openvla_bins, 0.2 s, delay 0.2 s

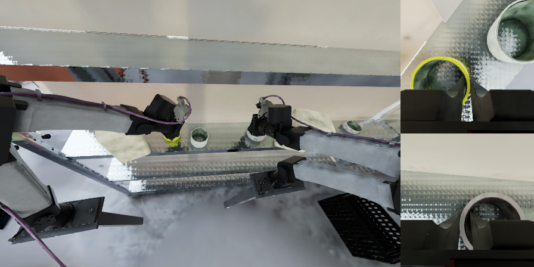R 260 -28 670, -19 -31 93, 98 -11 17, 15. L -108 0 616, 43 4 90, 70 62 -35, 10. Camera 557, 8 -57 -82

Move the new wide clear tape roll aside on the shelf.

127 149 95 137 109 101 0 138 146 90 141 132 133 0
